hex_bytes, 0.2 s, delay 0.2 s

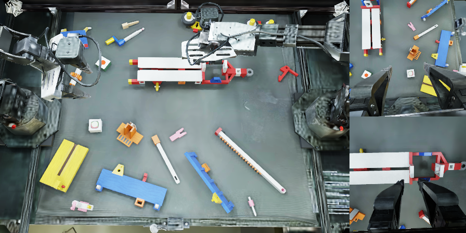R 94 869 507, -3 97 25, 100 2 2, 24. L -215 727 363, 60 80 -2, -1 -1 -100, 60. Camera 993, 0 93 35, 100 0 0

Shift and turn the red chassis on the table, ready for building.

7FE80280A80080080098A800800800800800800000
